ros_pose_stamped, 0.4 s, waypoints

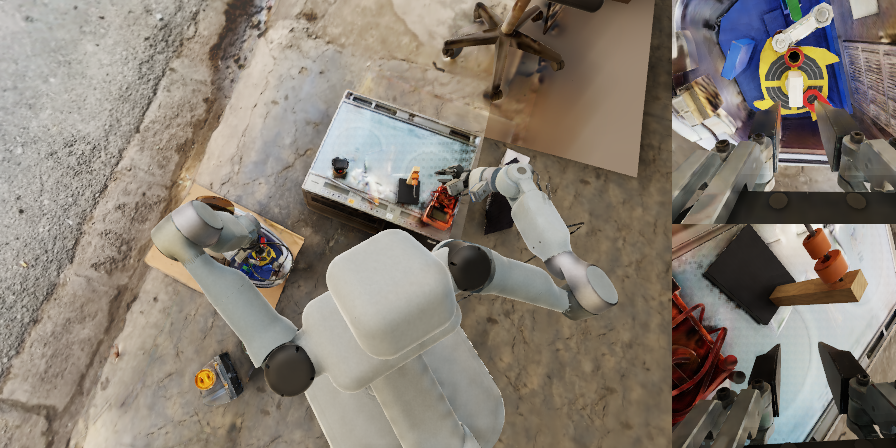R 288 -479 322, 58 26 -77, 78 7 62, 30. L 404 211 168, 0 0 -100, 96 29 0, 25. Camera 23 89 1531, 23 -13 -96, -49 -87 0
right_pose: {position: {x: 0.2880, y: -0.4794, z: 0.3216}, orientation: {x: 0.609, y: 0.718, z: 0.304, w: 0.147}}
right_gripper: {position: 0.0298}
left_pose: {position: {x: 0.4041, y: 0.2113, z: 0.1676}, orientation: {x: -0.594, y: -0.804, z: -0.001, w: 0.001}}
left_gripper: {position: 0.0255}

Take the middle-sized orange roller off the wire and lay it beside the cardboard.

right_pose: {position: {x: 0.2804, y: -0.4432, z: 0.3382}, orientation: {x: 0.513, y: 0.777, z: 0.264, w: 0.251}}
right_gripper: {position: 0.0300}
left_pose: {position: {x: 0.4040, y: 0.2113, z: 0.1677}, orientation: {x: -0.594, y: -0.805, z: -0.001, w: 0.000}}
left_gripper: {position: 0.0262}
